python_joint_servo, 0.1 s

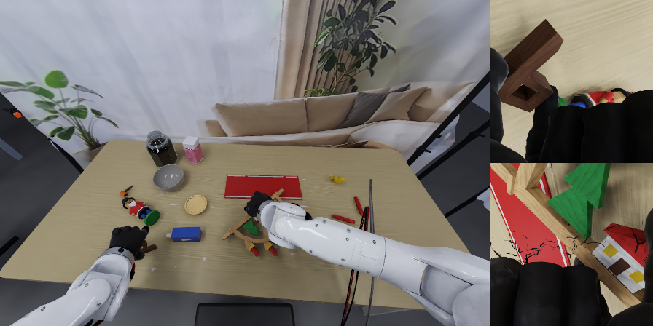R joints -53 -52 14 -101 -82 2 38, 437 -83 55, 6 -17 -98, -85 -52 4, 57, tips -6 -110 211, 9 -178 203, -4 -128 129, 4 -129 100, 23 -132 101. L joints 127 -35 -78 -123 80 38 -29, 301 344 62, 2 0 -100, 92 40 2, 36, tips -19 135 198, -6 176 189, -21 138 96, -6 135 87, 10 128 81. Camera 90 -17 708, 67 1 -74, 1 -100 -1
right.servo_j([-0.921, -0.904, 0.245, -1.765, -1.439, 0.027, 0.661])
right.gripper.move(0.057)
right.move_thumb(-0.006, -0.110, 0.211)
right.move_index(0.009, -0.178, 0.203)
right.move_middle(-0.004, -0.128, 0.129)
right.move_ring(0.004, -0.129, 0.100)
right.move_little(0.023, -0.132, 0.101)
left.servo_j([2.212, -0.607, -1.359, -2.150, 1.388, 0.657, -0.508])
left.gripper.move(0.036)
left.move_thumb(-0.019, 0.135, 0.198)
left.move_index(-0.006, 0.176, 0.189)
left.move_middle(-0.021, 0.138, 0.096)
left.move_ring(-0.006, 0.135, 0.087)
left.move_little(0.010, 0.128, 0.081)

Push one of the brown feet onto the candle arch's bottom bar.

right.servo_j([-0.890, -0.840, 0.221, -1.769, -1.449, -0.097, 0.510])
right.gripper.move(0.012)
right.move_thumb(-0.007, -0.110, 0.211)
left.gripper.move(0.000)
left.move_thumb(-0.020, 0.135, 0.198)
left.move_index(-0.006, 0.176, 0.190)
